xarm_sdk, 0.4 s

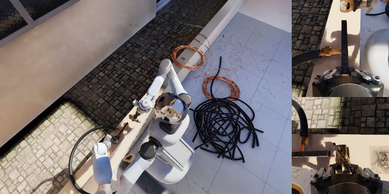R 304 24 64, 22 32 -92, 9 -95 -30, 37. L 316 229 33, 7 -56 -83, -99 -11 -1, 17. Camera -61 317 1385, 28 -37 -89, -80 -61 0
right.set_servo_cartesian([303.7, 24.4, 64.1, -161.8, -14.0, 1.1])
right.set_gripper_position(304)
left.set_servo_cartesian([316.0, 228.6, 32.7, -179.6, -34.4, -83.9])
left.set_gripper_position(138)

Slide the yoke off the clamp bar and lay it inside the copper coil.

right.set_servo_cartesian([320.8, -4.2, 101.2, -162.8, -17.5, 6.4])
right.set_gripper_position(0)
left.set_servo_cartesian([314.9, 227.2, 16.5, -179.6, -34.9, -83.9])
left.set_gripper_position(0)
